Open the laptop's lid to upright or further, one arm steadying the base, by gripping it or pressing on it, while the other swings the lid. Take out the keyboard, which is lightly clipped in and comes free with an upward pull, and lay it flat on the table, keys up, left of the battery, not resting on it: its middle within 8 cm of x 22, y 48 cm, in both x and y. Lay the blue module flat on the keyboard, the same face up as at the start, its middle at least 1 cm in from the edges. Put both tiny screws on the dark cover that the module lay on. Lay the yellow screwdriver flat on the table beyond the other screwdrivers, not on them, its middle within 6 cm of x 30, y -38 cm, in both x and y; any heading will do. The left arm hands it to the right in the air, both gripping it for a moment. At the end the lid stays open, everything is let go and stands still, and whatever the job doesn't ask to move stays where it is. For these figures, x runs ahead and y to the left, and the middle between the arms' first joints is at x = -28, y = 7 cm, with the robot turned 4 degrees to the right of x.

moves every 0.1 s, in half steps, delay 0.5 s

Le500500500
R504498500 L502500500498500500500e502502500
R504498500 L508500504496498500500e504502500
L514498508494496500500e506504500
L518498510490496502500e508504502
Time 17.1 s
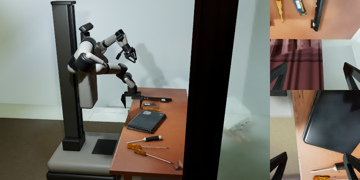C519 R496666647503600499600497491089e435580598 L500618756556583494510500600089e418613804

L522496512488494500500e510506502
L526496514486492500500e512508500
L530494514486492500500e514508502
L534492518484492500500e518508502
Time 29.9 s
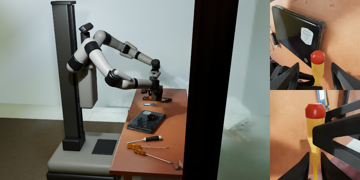C519 R539673703514577563519436574018e469608622 L527669706484577439519563575050e478598780

R529504364492562510490 L490504486528540458505
R525506372492562510490 L490502484528542456507
R521506374492562512490 L494502486528540456505
R523504374492562512490 L492502488528540458507
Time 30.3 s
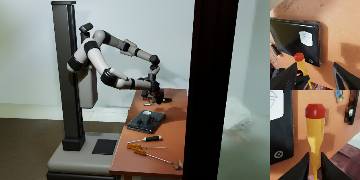C519 R542672678522578559532437571018e462603613 L525666705490588454551544574059e478595780

R523504378492562512490 L492502486528542458505
R523504380494562510490 L494500484528542458506
R523504382494560510490 L492498484528542458500
R525504376492562512490 L494496482528542456507
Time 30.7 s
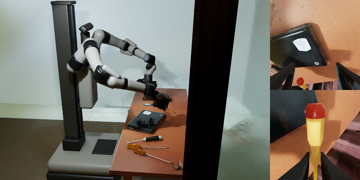C519 R548673655538581544561442554018e455598606 L522666702504595469577517562066e479593778

R527504368492564512490 L496496482526540456505
R531504376494560508490 L494494480524542456507e510448460
R531512384496556508490 L494492480526542456505e510436450
R526538406498540508490 L502486472524542454508
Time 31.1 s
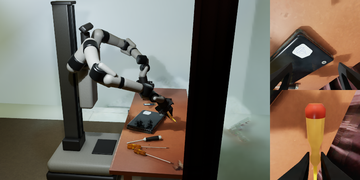C519 R554675628546587518585451521018e452595604 L519667698526595484593480532074e481591774

R520562428500526506490 L506482466522542454506
R510586458502510506490 L494502472518534466506e512474442
R508592476 L492516472514524474500e512480440
R506574496 L506532462506512484500
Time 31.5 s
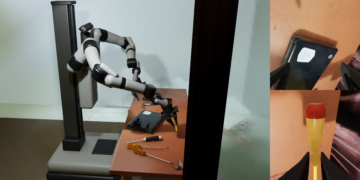C519 R560675600542590493589457484018e456598606 L514669695547588491588453497082e483586767

R502558510 L506552456500506492500
R504536516 L506556474
R504524510 L504546488e504500460
R502512502500500498514 L510520496e500480470
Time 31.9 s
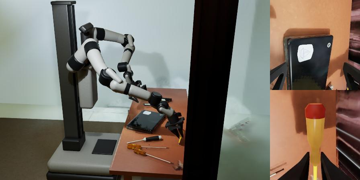C519 R563688586539591487587459474018e463605613 L514669689565575488570435471089e486582756

R500506502 L512498496
R500504504 L510492496
R496506504500498502492 L506496496
R496506504500498502491 L508496496
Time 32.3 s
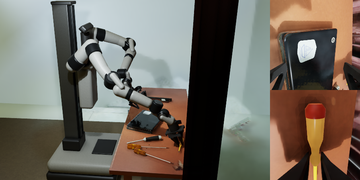C519 R563696587538592488588460474018e467611619 L514679683565575487569434469089e488586748

R496506502500500502494 L508496496
R498504502 L504496496
L504496498
hold
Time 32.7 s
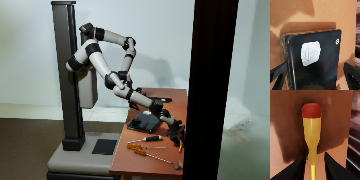C519 R564696586540591488587458474027e468611619 L514680684566574488568434468089e488584746

R502500500500500500511
R506498498500500500511
R508498500500500500519 Le496476480
R508498500502500500513 Le496468474
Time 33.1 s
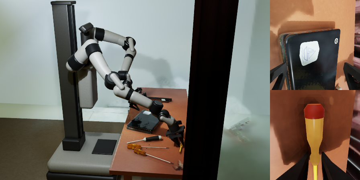C519 R564696586540591488587459474020e468611619 L515680683567574487568433469089e488584745

R504500502502500502508 L500500504
R500504502 L498504504
L498504504
R500504504 L498504504
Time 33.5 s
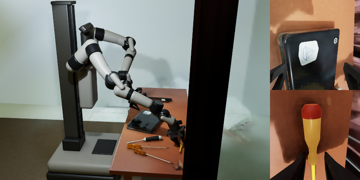C519 R565695586540591487587458474035e469612620 L515679682567573486568433470089e488583745

hold
hold
hold
R500504502
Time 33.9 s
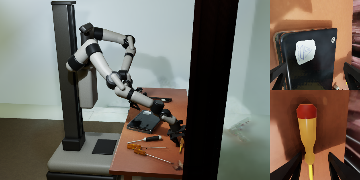C519 R565695586539591488587459474042e470612621 L516678682567573486567432469089e487580743

hold
R498504502
hold
hold
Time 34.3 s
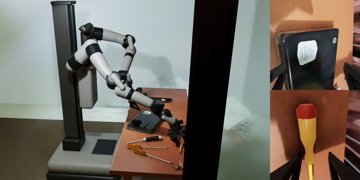C519 R565695586539591488587459474042e470612621 L515679683567573487567433469089e487580743

R494488498 L496508500
R490476500 L492518502
R484452498 L494524502
R482426492 L494528500e500500474
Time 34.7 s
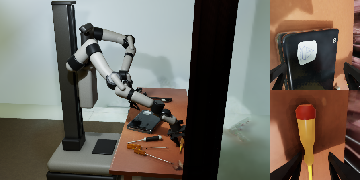C519 R566695586539591488587459474042e469611621 L515679683567573487567433469089e487580743

R470404490496498492500 L498516496e498488472
R458398494496496488500 L500502494
R422430514496484484492 L504494494
R396458531498474480492
R376482541500468480488
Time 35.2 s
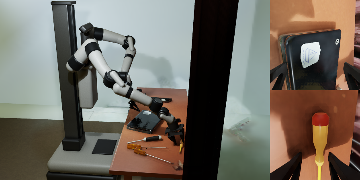C519 R560692591535593491590464474042e463605614 L515683684567573487568433470089e488581741

R378480541500468478494 Le496488488
R382480547500466476490 Le496486486
R382484553500464476493
R384484553502464476489
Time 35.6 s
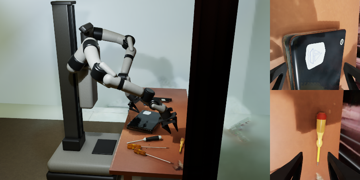C519 R547679597546589496587454485034e448591602 L515684684567573487567433469089e487580739

R382486555502464478493
R382486557502466478491
R382486561502466478495
R394494561502468480491
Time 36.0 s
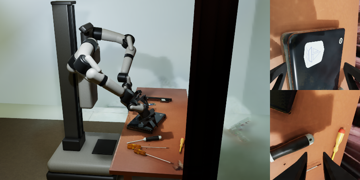C519 R523678609559580510580441506020e430581597 L514683683567573486567433469089e487578737

R406500556502472482495
R442522554502484488500
R470542548500494492500
R492544542502496496500
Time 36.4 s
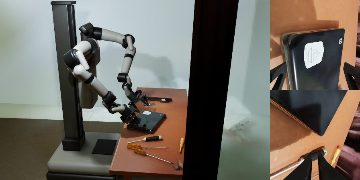C519 R499677621565571528566429525006e420575597 L515684683567573487567433469089e487578737

R502538532
R506532510 Le498494492
R510524506 Le498494492
R514508502
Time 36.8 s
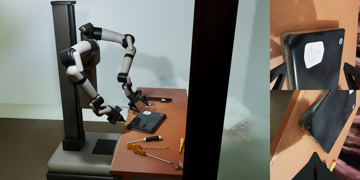C519 R484682631566566536557425532000e417576597 L515683683567573487567433469089e487578737

R508500500
R506494496
R508492496
R508492498
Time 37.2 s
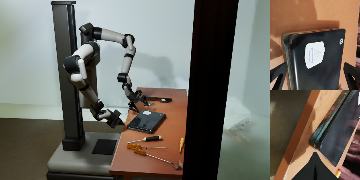C519 R483690636565566538558425531000e421583596 L514684683567573487567433469089e487577737

R506494498
R504496498
R504496498
hold
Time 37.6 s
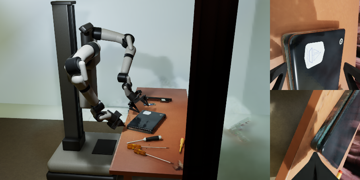C519 R484691637565566539558425531000e422584596 L514684683567573487567433469089e487577736

hold
hold
hold
L504502498
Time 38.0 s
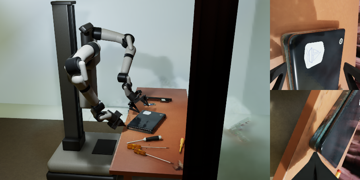C519 R484690636565565538557424532000e422584596 L515683683567573487567433469089e487577736

L508502496
L508504496
L504506496
L506508496
L508506496
L506506496
